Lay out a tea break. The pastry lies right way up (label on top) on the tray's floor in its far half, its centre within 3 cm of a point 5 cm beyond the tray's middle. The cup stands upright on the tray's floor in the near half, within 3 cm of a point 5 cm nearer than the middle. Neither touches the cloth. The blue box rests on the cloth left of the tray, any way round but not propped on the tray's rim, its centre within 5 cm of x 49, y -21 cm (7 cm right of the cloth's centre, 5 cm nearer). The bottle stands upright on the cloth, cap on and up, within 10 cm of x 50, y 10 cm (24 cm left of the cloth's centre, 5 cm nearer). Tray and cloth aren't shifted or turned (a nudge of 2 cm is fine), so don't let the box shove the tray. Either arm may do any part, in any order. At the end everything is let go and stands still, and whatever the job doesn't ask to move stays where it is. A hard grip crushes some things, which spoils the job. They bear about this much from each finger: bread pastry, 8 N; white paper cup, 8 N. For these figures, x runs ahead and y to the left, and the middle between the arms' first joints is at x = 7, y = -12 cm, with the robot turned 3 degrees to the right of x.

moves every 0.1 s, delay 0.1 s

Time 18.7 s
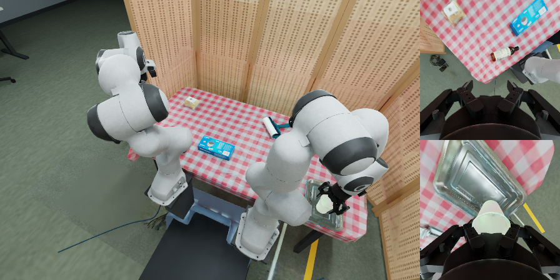C549 R626740353476597491532499405066e566590336 L409677476500600500542500409085e438598360

R508515495499498502500
R507513497500497502500
R506513498500497501500
R505514498500497501500
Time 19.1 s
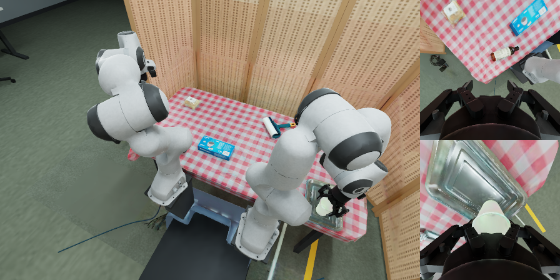C549 R627743352475596491531499405066e570590340 L409677476500600500542500409085e438598360

R504514498500497501500
R504513498500496501500
R504510499500496501500
R504507500499496501500
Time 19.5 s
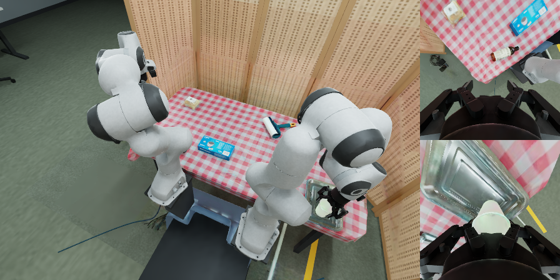C549 R627746351475596491531500405066e573591341 L409677476500600500542500409085e438598360

R504505500500496501500
R504504501500496501500
R504503501500496501500
R504503501500496501500
